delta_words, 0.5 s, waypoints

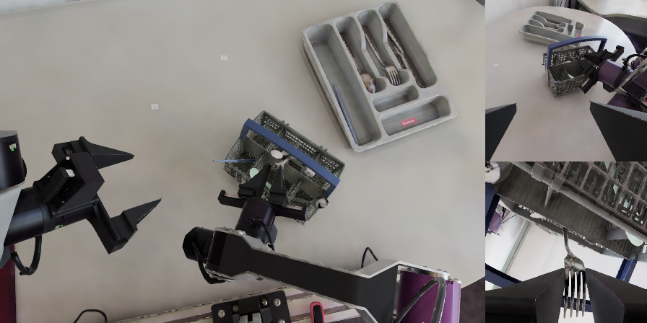R 62 588 138, 34 31 89, -90 37 22, 22. L -157 468 94, 59 70 40, 57 -1 -82, 87. Camera 761, 0 97 26, 100 0 0

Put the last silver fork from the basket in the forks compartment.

R left 67 up 137 near 9 tipnear 16 ccw 7 tipleft 10 close 22 L right 0 tipaway 0
